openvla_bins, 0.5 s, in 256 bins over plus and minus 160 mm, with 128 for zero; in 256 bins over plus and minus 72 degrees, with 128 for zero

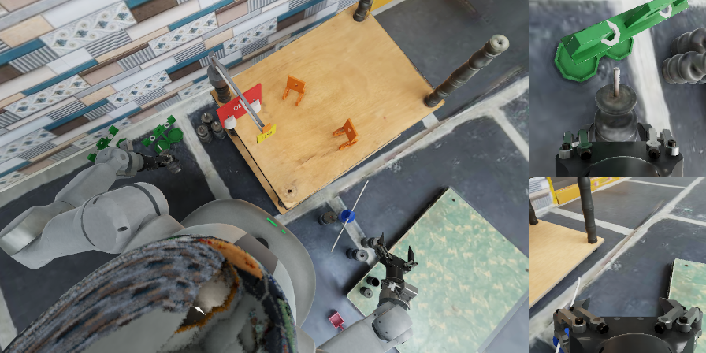R 450 218 994, 36 -60 71, 89 44 -7, 97. L -398 -59 1242, 37 -3 93, 88 -32 -36, 59. Camera 1257, 0 -21 -98

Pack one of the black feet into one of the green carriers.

128 128 128 128 128 128 255 118 115 131 128 128 127 49
